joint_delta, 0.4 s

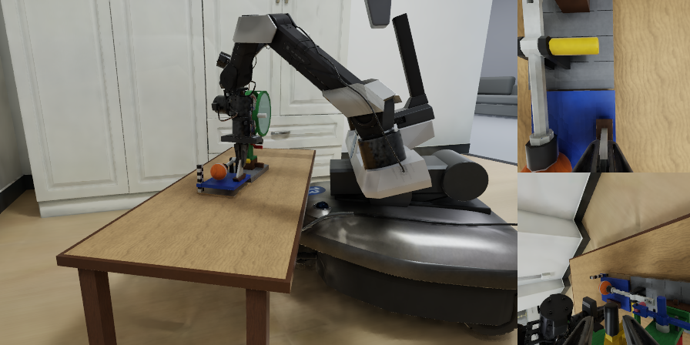R joints 19 117 -104 36 38 32, 427 -86 554, 8 75 -65, -10 -64 -76, 27. L joints -35 128 -87 33 10 63, 334 115 379, 1 0 -100, -99 10 -1, 6. Camera 76 1048 600, 21 -95 -25, -98 -21 0

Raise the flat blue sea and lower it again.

R500500500500500500501 L506526507470501505494
